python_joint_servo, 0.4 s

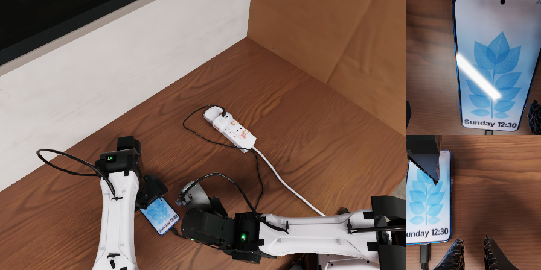R joints 39 81 35 -4 26 29, 311 -97 89, 72 1 -69, 0 -100 -2, 14. L joints -33 150 142 -87 1 -33, 406 -4 56, -8 4 -100, 1 -100 -4, 89. Camera 144 -3 784, 39 -33 -86, -66 -75 -1
right.servo_j([0.686, 1.411, 0.613, -0.070, 0.452, 0.511])
right.gripper.move(0.014)
left.servo_j([-0.576, 2.612, 2.480, -1.524, 0.017, -0.568])
left.gripper.move(0.089)

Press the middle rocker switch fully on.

right.servo_j([0.390, 1.242, 0.512, -0.102, 0.211, 0.231])
right.gripper.move(0.008)
left.servo_j([-0.487, 2.316, 2.168, -1.441, 0.006, -0.484])
left.gripper.move(0.090)
